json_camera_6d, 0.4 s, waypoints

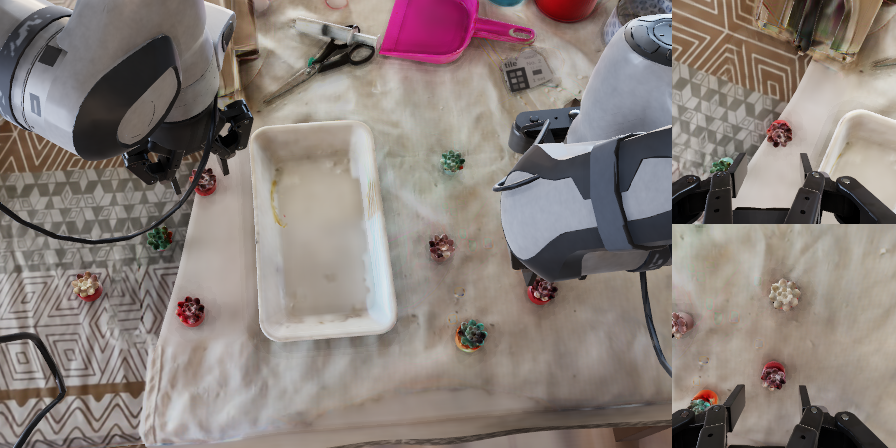R 240 51 843, 0 52 85, 99 -10 6, 54. L -157 -58 878, -2 42 91, 90 -38 19, 54. Camera 849, 2 -40 -92
{"right": {"position": [0.240, 0.051, 0.843], "rotation": [-0.119, -0.846, 0.520, 0.993, -0.103, 0.059], "gripper": 0.054}, "left": {"position": [-0.157, -0.058, 0.878], "rotation": [-0.425, -0.826, 0.371, 0.905, -0.381, 0.191], "gripper": 0.054}}

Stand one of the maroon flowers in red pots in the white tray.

{"right": {"position": [0.240, 0.052, 0.843], "rotation": [-0.117, -0.846, 0.520, 0.993, -0.101, 0.059], "gripper": 0.054}, "left": {"position": [-0.154, -0.062, 0.883], "rotation": [-0.428, -0.831, 0.356, 0.904, -0.385, 0.189], "gripper": 0.054}}
